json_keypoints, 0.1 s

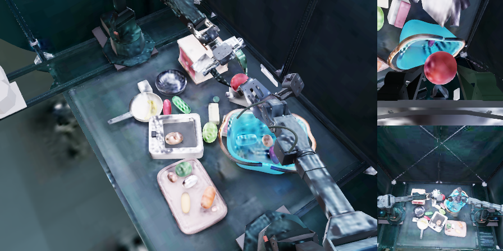R 126 -101 254, 29 81 -51, -32 59 75, 55. L 153 -26 220, 23 -73 -64, 91 -7 41, 55. Camera -302 -458 957, 28 43 -86, 84 -54 0
{"right": {"points": [91.5, -197.9, 315.5, 138.1, -122.7, 226.2, 114.4, -79.0, 281.9]}, "left": {"points": [124.7, 62.1, 297.3, 186.9, -28.2, 235.7, 118.6, -23.1, 205.1]}}

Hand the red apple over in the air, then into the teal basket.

{"right": {"points": [96.0, -192.3, 318.5, 143.9, -116.9, 230.0, 119.8, -73.1, 286.2]}, "left": {"points": [122.6, 59.9, 308.2, 165.8, -31.7, 241.7, 135.2, -29.8, 227.6]}}
